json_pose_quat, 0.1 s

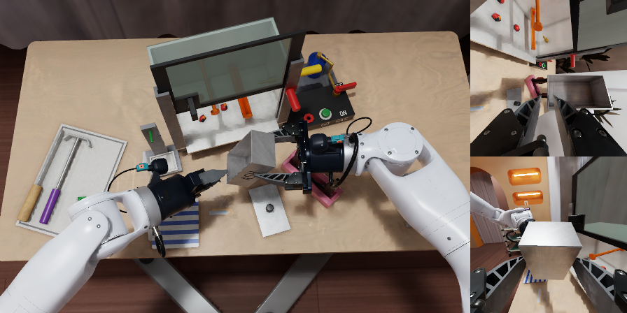R 424 -53 236, 6 99 -12, 99 -7 -9, 66. L 404 18 190, 41 -82 -38, 6 -40 92, 21. Camera 174 7 990, 32 -2 -95, -5 -100 0
{"right": {"position": [0.424, -0.053, 0.236], "rotation": [0.476, -0.568, -0.488, -0.461], "gripper": 0.066}, "left": {"position": [0.404, 0.018, 0.190], "rotation": [0.531, 0.820, 0.140, 0.162], "gripper": 0.021}}

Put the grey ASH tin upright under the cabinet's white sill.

{"right": {"rotation": [0.476, -0.567, -0.488, -0.462], "gripper": 0.052}, "left": {"position": [0.412, 0.004, 0.185], "rotation": [0.531, 0.820, 0.139, 0.163], "gripper": 0.019}}
